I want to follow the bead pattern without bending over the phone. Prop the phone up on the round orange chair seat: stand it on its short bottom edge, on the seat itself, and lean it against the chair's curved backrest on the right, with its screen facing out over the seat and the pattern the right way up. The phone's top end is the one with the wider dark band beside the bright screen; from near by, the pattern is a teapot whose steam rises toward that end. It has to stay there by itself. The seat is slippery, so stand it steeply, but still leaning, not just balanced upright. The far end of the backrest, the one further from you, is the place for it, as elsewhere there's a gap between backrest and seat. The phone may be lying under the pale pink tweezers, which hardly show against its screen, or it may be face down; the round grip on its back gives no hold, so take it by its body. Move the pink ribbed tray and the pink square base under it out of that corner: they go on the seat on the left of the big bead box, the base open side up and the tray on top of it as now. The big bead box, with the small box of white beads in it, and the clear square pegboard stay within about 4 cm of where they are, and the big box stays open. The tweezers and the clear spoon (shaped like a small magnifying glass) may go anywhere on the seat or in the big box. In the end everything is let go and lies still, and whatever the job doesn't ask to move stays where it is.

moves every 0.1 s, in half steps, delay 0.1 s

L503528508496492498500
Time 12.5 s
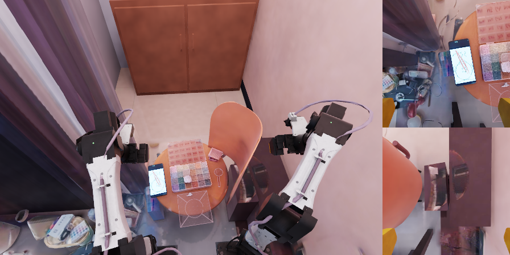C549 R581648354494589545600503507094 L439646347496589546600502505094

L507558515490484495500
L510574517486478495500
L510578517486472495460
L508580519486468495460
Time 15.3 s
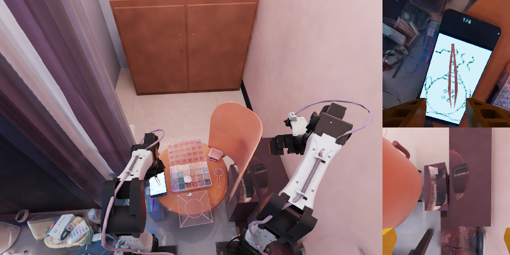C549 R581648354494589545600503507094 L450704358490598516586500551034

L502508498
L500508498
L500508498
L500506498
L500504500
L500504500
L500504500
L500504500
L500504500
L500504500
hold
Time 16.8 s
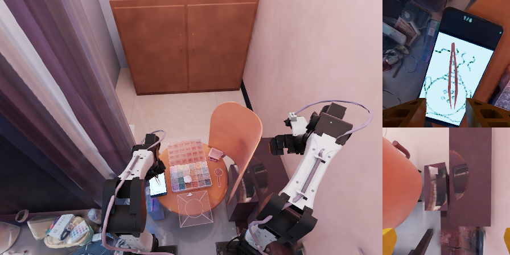C549 R581648354494589545600503507094 L450705358489598515586501552034

L504520500
L510536501
L512544497
L509536495
L504526496
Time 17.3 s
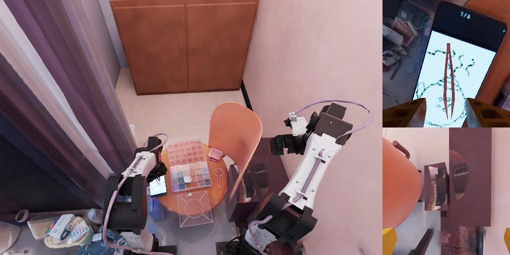C549 R581648354494589545600503507094 L451711358489598515586501551034

L502520498
L502518498
L502518498
L502518498
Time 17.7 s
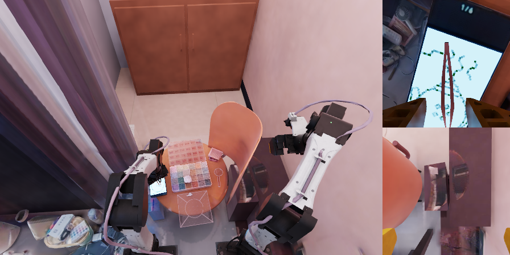C549 R581648354494589545600503507094 L452715358489598515586501552034

L502518498
L500514498
L500508498
hold
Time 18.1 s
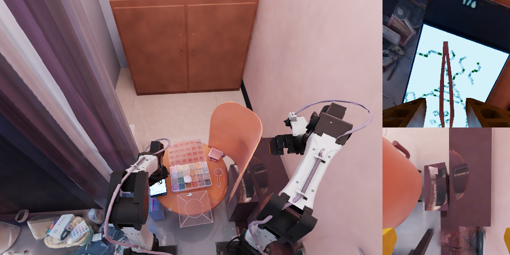C549 R581648354494589545600503507094 L452717357489598515586501552034

hold
hold
L500500500500500500495
L500500500500500500495
L500500500500500500494
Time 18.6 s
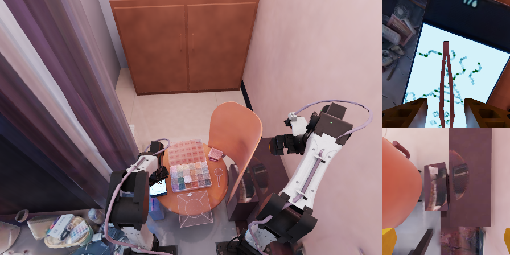C549 R581648354494589545600503507094 L452717357489598515586501552031

L500500500500500500494
L500500500500500500494
L500500500500500500494
L500500500500500500494
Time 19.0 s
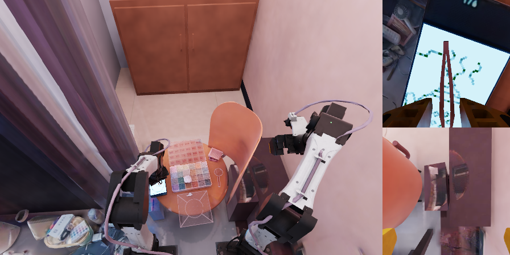C549 R581648354494589545600503507094 L452717357489598515586501552022

L500500500500500500494
L500500500500500500494
L500500500500500500494
L500500500500500500495
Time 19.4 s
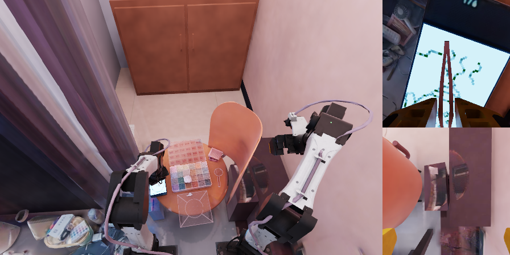C549 R581648354494589545600503507094 L452717357489598515586501552014

L500500500500500500495
L500500500500500500495
L500500500500500500495
L500500500500500500507
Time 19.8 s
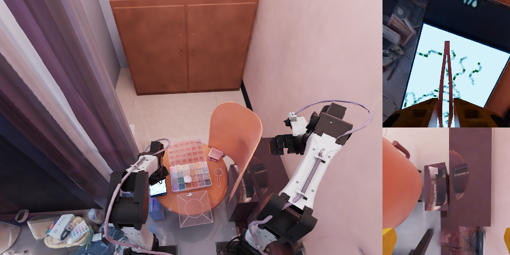C549 R581648354494589545600503507094 L452717357489598515586501552012

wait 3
L500476516508500501500
L501450532516500500500
R500494496502500500500 L501428528516500500500
R501490494504502498500 L499406526514500499500
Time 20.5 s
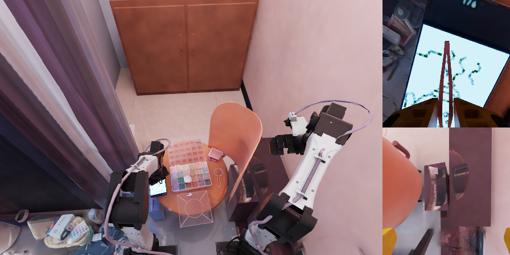C549 R581648354494589545600503507094 L452717358489598515586502552012

R500466476515504495500 L499406526516502500500
R498442458525508492500 L497416530518504502500
R494436457529506491500 L496434524514504501500
R480426458533502489500 L496438522512506501500
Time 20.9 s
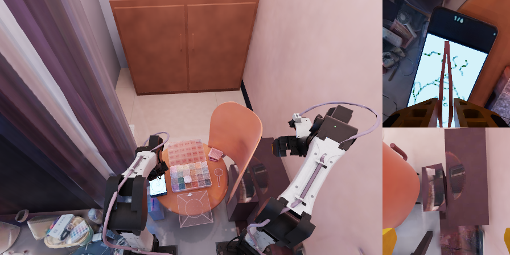C549 R582642349500586552600500501094 L452707359489598517586501552012

R472430459533500489500 L496436524514508501500
R472436461529500489500 L494434523516510502500
R459434466529496487500 L492430523516510502500
R449434471527494487500 L492430521516510504500
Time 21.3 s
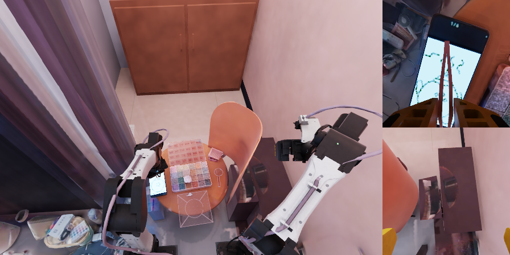C549 R579633342506578563600493499094 L452703360489598519587500550012

R443434472527492487500 L492428521516512504500
R434438477525490489500 L490426517516512504500
R425438482525488491500 L488426517516512504500
R419438486523486492500 L486426515516510504500
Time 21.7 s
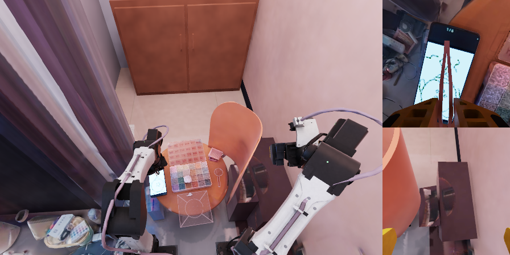C549 R571624338509569572599486501094 L452698361489597521589500545012

R445450488519492496500 L486436515516508502500
R447456489514494499500 L487436513516508504500
R437460491512490501500 L485432511514510503500
R433462491512490501500 L487430511514510503500
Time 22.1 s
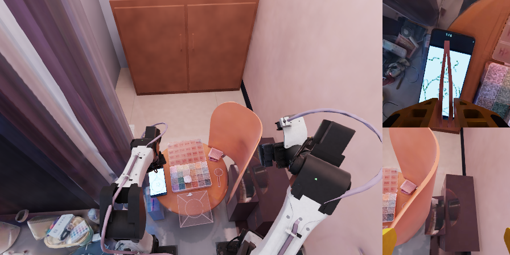C549 R559617336504562578598482509094 L452693362489597524591500542012

R431468489510492505500 L485426513516510504500
R431470491507492509500 L487424511516510504500
R430474499507494511500 L485422511516510502500
R433484505503496512500 L485420513518512502500
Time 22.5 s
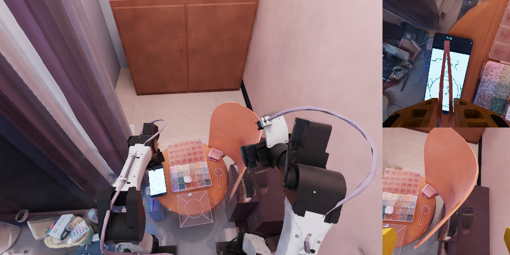C549 R542614336488560579596485525094 L450687362488596526592501538012

R438496512501502514500 L485420513518512502500
R442506518499506514500 L489422511516512502500
R462510518497510512500 L493432509514510499500
R462526520493512509500 L493434509514510499500
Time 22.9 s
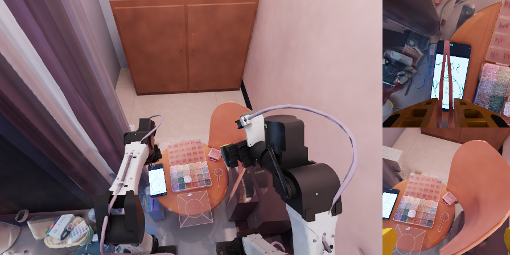C549 R530613337478559578594490534094 L449681363488595529594501535012

R451532523493510507500 L493434509514510499500
R444536520491508507500 L493432511514510499500
R446542521491510505500 L493432511514510499500
R446546519494512503500 L493434511512510497500
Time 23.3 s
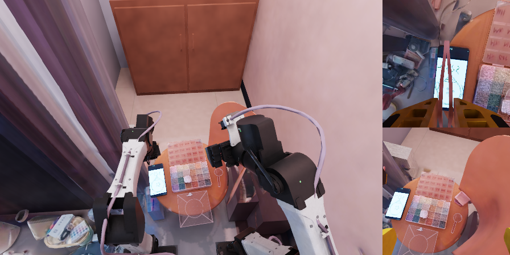C549 R519618339474562574593495537094 L448676364488594531595501532012

R444550516494512503500 L493438511512508497500
R469534513498512502500 L495450510510508497500
R471538511498514502500 L495456508508508499500
R461548510498512500500 L493454507508508499500
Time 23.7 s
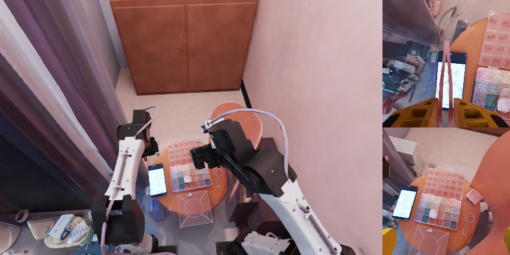C549 R509627341474565571593497537094 L447670365489593535595500530012

R451556507496510500500 L493450511508508499500
R469540507498510500500 L493460511508508497500
R473544507498512500500 L495464510506508497500
R469550507500510500500 L493462507506508497500
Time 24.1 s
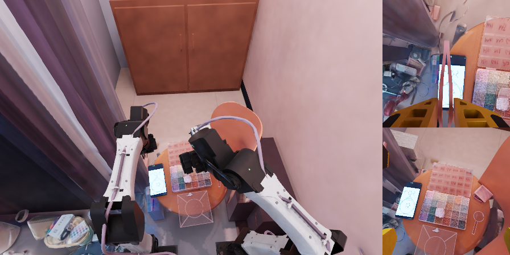C549 R501636342475567569593498536094 L446666366489593536596501528012

R459564504496510498500 L493454509508510499500
R474548503496510498500 L495460510506508499500
R473550505498510498500 L495462508506508499500
R471554505498512500500 L493462507506508497500
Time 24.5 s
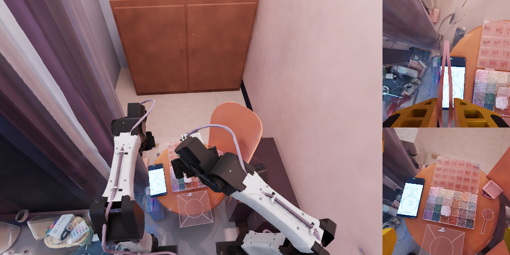C549 R494645342476570568594498535094 L446662367489592538597501526012

R466570503496510496500 L491456505506510497500
R478556504496510496500 L493460505506508497500
R479556506496510496500 L494462503508510499500
R475556508498512498500 L494462501506510499500
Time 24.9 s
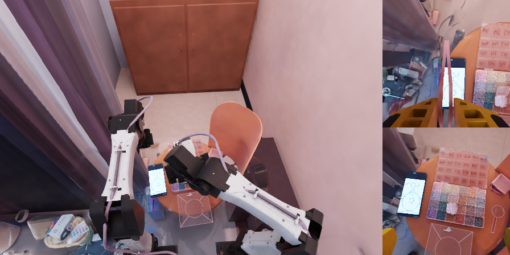C549 R489655342479573565594497533094 L444658368491592539597500524012

R467572507494512495500 L492458501506512499500
R479558504496510496500 L494462503508510499500
R477556508496510498500 L494462499508510499500
R471556509496510500500 L492462495506512499500
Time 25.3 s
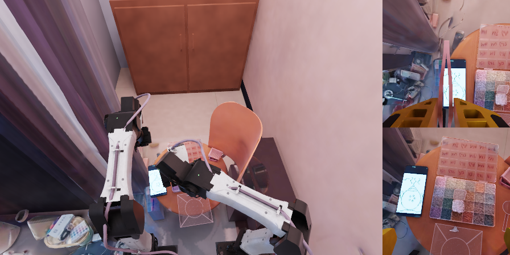C549 R483665342482575563595497530094 L443655368491592539598500521012

R463572512492510497500 L490454495508512499500
R477558506492508495500 L494462499508510499500
R471554507492508497500 L496464496506512499500
R459550510490508501500 L495464489504514498500
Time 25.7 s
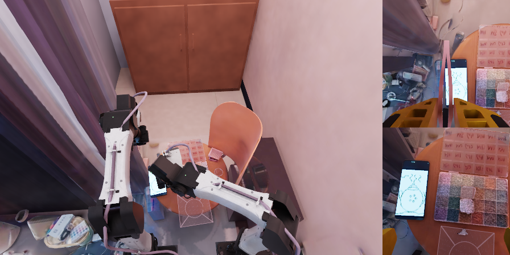C549 R478675344486579560596496527094 L442652367492591540598501518012

R446564515488508501500 L491458489506514499500
R457542512490506503500 L495464493508512499500
R448526515493506507500 L497466492508512499500
R436518520493508511500 L497466486506514499500
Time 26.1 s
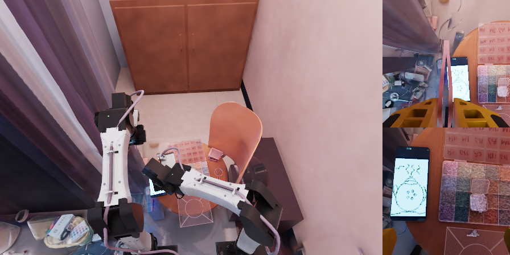C549 R473686345491584554597494525094 L441649365493591541599501514012

R425532525491508511500 L494460481508514499500
R444528516493506507500 L495462487510512499500
R446530515493504507500 L497464486510512499500
R444528516495504510500 L500460484510512499500
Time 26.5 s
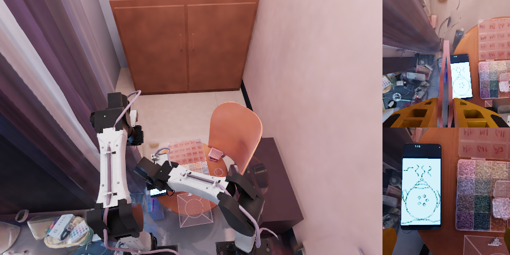C549 R465694348492587549597496523094 L440648364495591540599501510012

R440532516493504509500 L500458482510512499500
R455530511493504505500 L502458484512510499500
R463524504497504506500 L501462486512508499500
R470518501501502506500 L503464488510506499500
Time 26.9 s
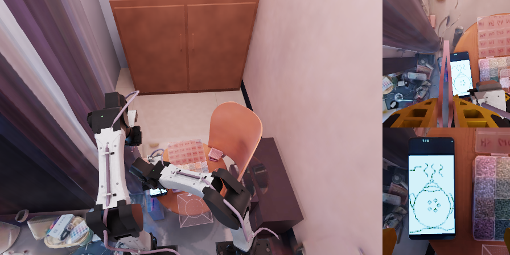C549 R460700349492589545598498522094 L439647363496592540600501507012

R474516499501502506500 L503464488510506499500
R480518496 L503464490512506499500
R486520495 L503468490512506499500
R490522495500500500500 L503468490510504499500
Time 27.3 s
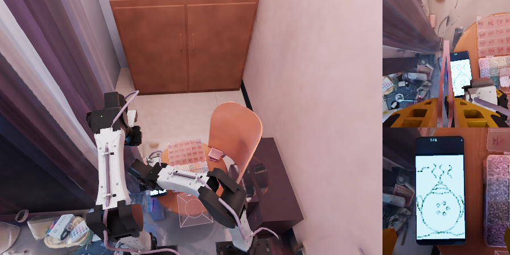C549 R457703349489588546598501521094 L440646362496591540600502506012

R493524493 L503468490510504499500
R497530492 L501468490510504499500
R499532490 L501468490510504499500
R501526492 L501468490510504499500
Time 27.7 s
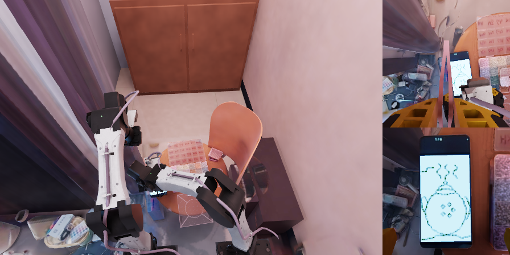C549 R455704349488588546598502522094 L440646362496591540600502506012

R501518494 L503468490510504499500
R500514496 L503468490510504499500
R500514496 L503472492510504499500
R500514496 L503476490508504499500
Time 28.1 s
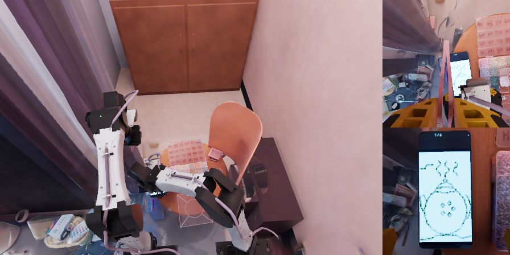C549 R456705349489588546598501522094 L439645362496591541600502506012

R500514496 L503476490508502499500
R500514496 L503476490508502499500
R500514496 L503476490508502499500
R500512496 L503476490508502499500
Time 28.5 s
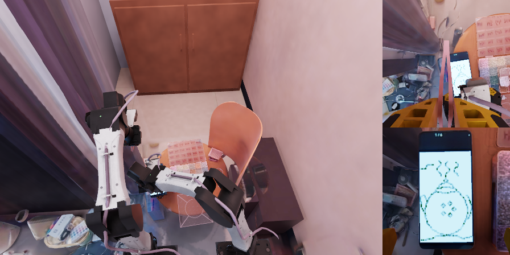C549 R455706348489588545598501522094 L440645362496591541600501505012

R502506498 L501476490508502499500
L503476490508502499500
L503478492508502499500
L503482494506502499500
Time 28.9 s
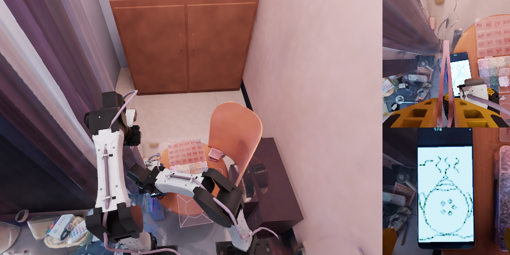C549 R455707348489589545598501522094 L439644362497591542600501505012

L502486496
L500486496
L500486496
L500486496
L502486496
L502486496
L502486496
L502486496
L502486496
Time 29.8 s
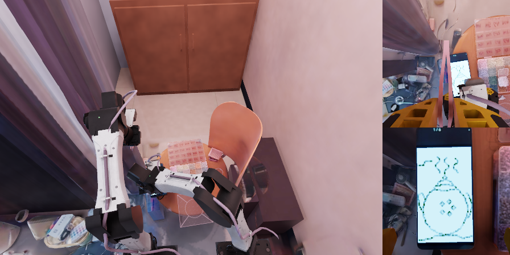C549 R456707348490589545598500521094 L440644361497590543600501505012

L502486496
L500488496
L500492496
L500496498
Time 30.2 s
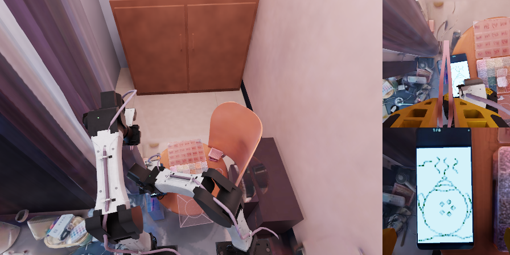C549 R456707348490589545598500521094 L440643361497590544600501505012

hold
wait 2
R497518490
R496532483500498498500
R498534482
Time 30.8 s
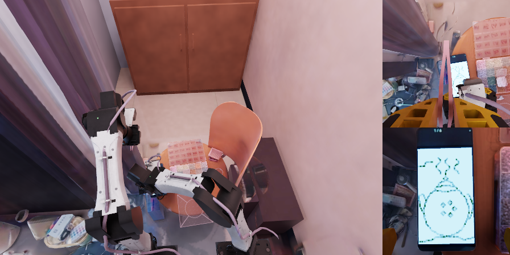C549 R455709347489588546598501522094 L440642361498590544600500505012

R500536484
R501536488
R503534488
R503530490
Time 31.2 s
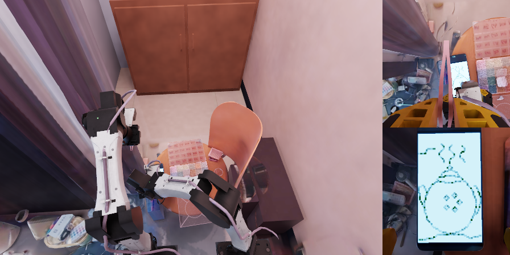C549 R455713345489588546597501522094 L440642361498590544600500505012

R503526492
R503524494
R505526494
R505526494
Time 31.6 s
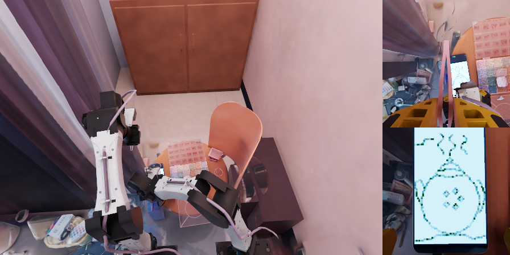C549 R455716344489588546598501522094 L440642361498590544600500505012

R505524494
R503518494
R502514496
R500510498
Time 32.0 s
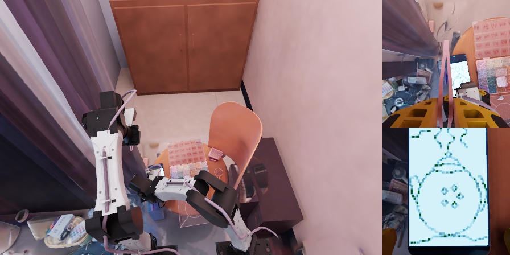C549 R455718344489588546598500522094 L440642361498590544600500505012

R500510498
R500510498
R500510498
R500508498
R500508498
R500508498
R500508498
R500508498
R500506498
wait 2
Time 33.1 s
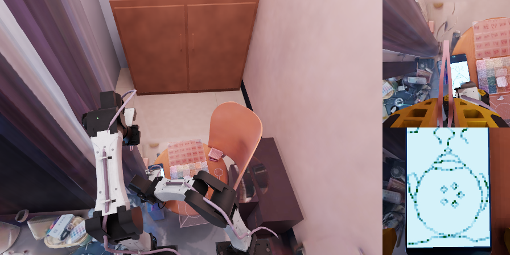C549 R455719344490589545597499522094 L440642361498590544600500505012

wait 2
R500506500500500500493
R500510500500500500493
R500512500500500500492
R502512500500500500495
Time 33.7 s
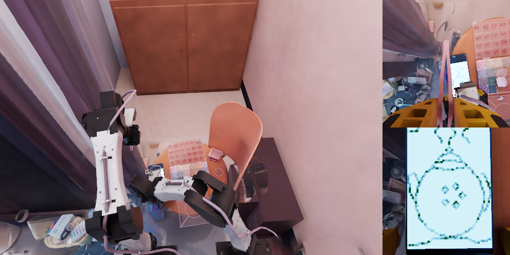C549 R455720344490588546597500522087 L440642361498590544600500505012

R502510498
R504506498
R504506498
R504506498
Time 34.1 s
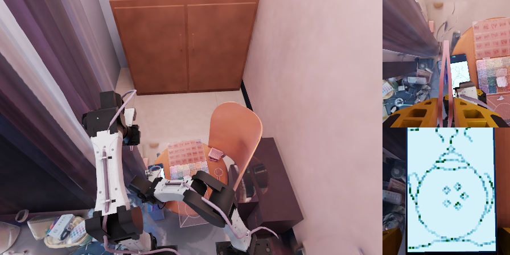C549 R455720344490588546597500522085 L440642361498590544600500505012

R504506498
R504506498
R504506498
R506504501498500498460
R506504501498500498460
R502502500498500500460
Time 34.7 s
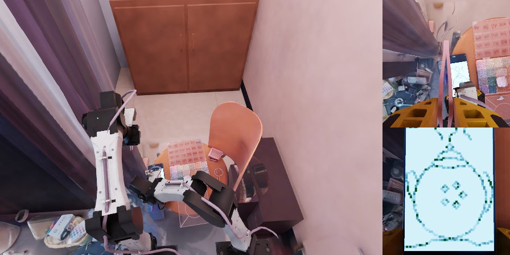C549 R455721344490588546597500522075 L440642361498590544600500505012

R502502500498500500460
R502502500498500500460
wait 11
R490474503501500506490
R477446510505500513490
R471434511507500515490
R484408516509496515490 L500504502
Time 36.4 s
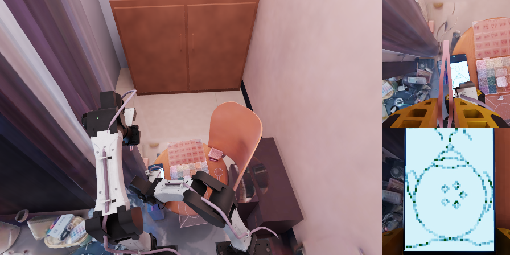C549 R455720343490588546597499522075 L440642361498590544600500505012

R500384522511494513490 L500508502500502502500
R500380524513494515490 L500510502
R514378544522492516490 L501520506496504502500
R531384553529488513490 L503530508494506501500
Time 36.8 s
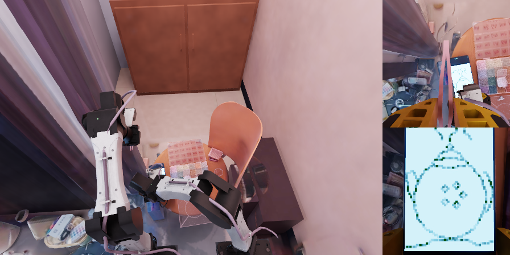C549 R457713343488589543597501525075 L440642361497589545600501504012

R555392556531484509490 L503540512494506501500
R538412546527488507490 L503534508494506501500
R540412542530486505490 L505532507494506501500
R546412543532484503490 L505534509494508503500
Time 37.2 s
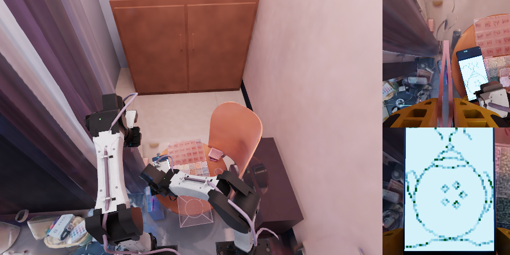C549 R465706348485587548595500531075 L440646362498590543600501502012

R564404547536482502490 L505542511492508503500
R544408545532488503490 L505534509494506501500
R540406542534486501490 L507536509494508501500
R546406543534484499490 L507544511492510503500
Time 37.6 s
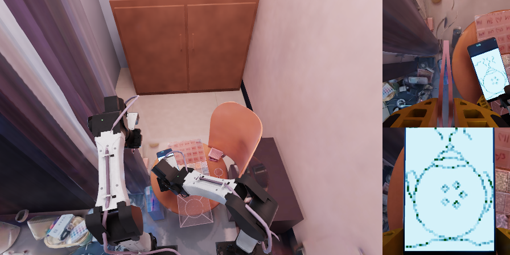C549 R474700352482583553593496538075 L439650363498591542600502500012

R563400549538482498490 L509550511490512503500
R542408542534488501490 L509540509492510501500
R536404540534486499490 L509544513490510501500
R538402540534484497490 L511552515490510501500
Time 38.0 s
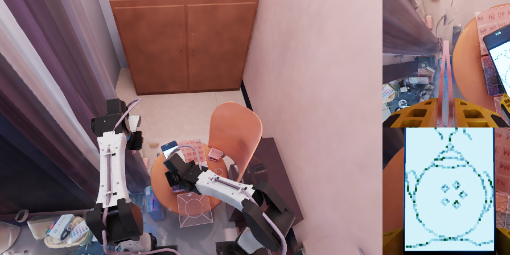C549 R482693356480578560589490544075 L439654364499592540600503497012

R551392547539484496490 L510564517486512501500
R534402538534488499490 L511556513486510501500
R529398535534486497490 L513558515486510499500
R528394537535484496490 L514564518486512499500
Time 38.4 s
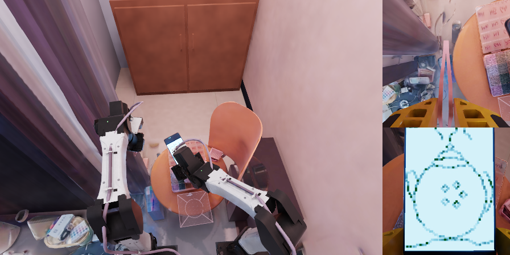C549 R489686361478572566586482548075 L439659365499593538600504493012

R538378544541484494490 L516574518484514498500
R524386537536488500490 L515564512486512499500
R518374538538486500490 L517564512486512499500
R516364542542484498490 L521566512486512499500
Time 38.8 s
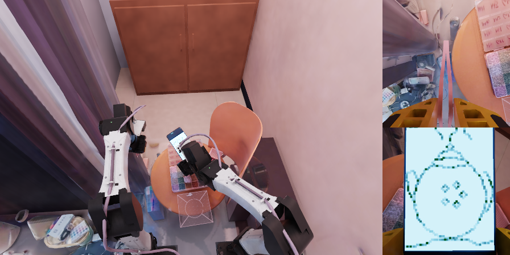C549 R494680365478569569581473553075 L440665367501594535599503489012

R519346548546484499490 L523574512484512498500
R512354539542488502490 L519564508484510498500
R508348537546488501490 L521568508486510499500
R512344539548486499490 L525574511488510499500
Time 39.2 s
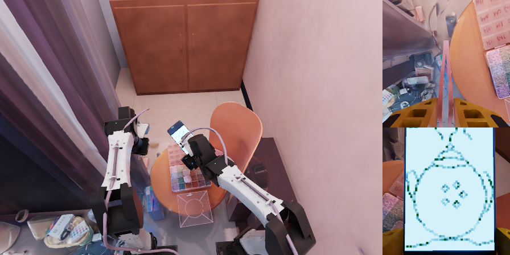C549 R498673370477564574575463555075 L442671368502595532599503485012

R511358533542490500490 L524566504486510499500
R511358529542490502490 L520562500484508498500
R509348531546488499490 L524568504486510499500
R512332539551486495490 L530584505486512501500
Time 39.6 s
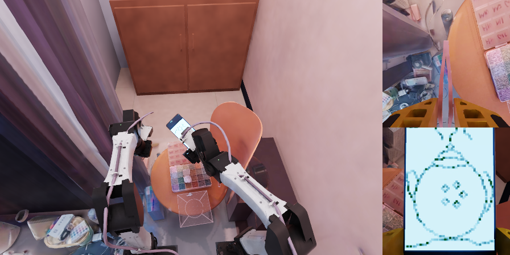C549 R499665374475558577569454556075 L444677369503595530598503482012

R509344531546490499490 L526576501486510501500
R506364523540492502490 L521562496486508501500
R506368523541488496490 L518564500488508501500
R507350533549486493490 L524582504486510501500
